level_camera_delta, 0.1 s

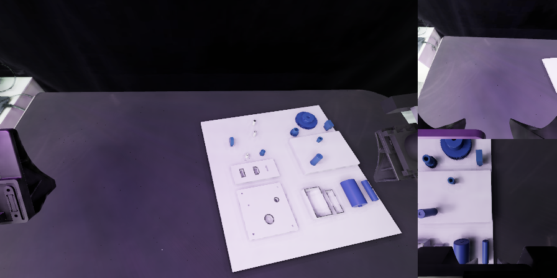R 397 418 176, -4 96 28, 99 -1 17, 32. L -259 278 97, -8 68 73, 100 2 9, 73. Camera 491, 1 84 55, 100 -1 0

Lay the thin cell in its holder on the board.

R504522486491500500499 L500500500500500500501
